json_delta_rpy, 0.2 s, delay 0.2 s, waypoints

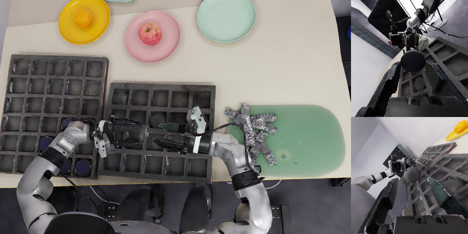R 271 -46 139, 20 98 9, 69 -8 -72, 64. L 273 14 131, -2 -99 -13, -73 10 -67, 48. Camera 147 -203 867, 22 16 -96, 2 -99 -16

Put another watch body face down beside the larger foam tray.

{"right": {"position": {"x": -0.1, "y": 0.3, "z": 0.2}, "rotation": {"roll": 4.9, "pitch": -0.4, "yaw": 0.0}, "grip": 0.79}, "left": {"position": {"x": 1.9, "y": -5.9, "z": 9.0}, "rotation": {"roll": -6.4, "pitch": -1.1, "yaw": 0.5}, "grip": 0.45}}
